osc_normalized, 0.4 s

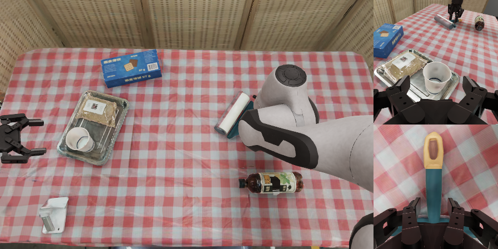R 579 -234 28, -1 -1 -100, -87 49 0, 44. L 449 410 149, 29 -82 -50, -91 -40 11, 85. Camera 253 -19 860, 35 2 -94, 8 -100 1

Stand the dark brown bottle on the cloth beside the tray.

[-0.098, 0.003, 0.419, -0.004, 0.006, 0.027, -1.00, 0.000, 0.000, 0.000, 0.000, 0.000, 0.000, -1.00]
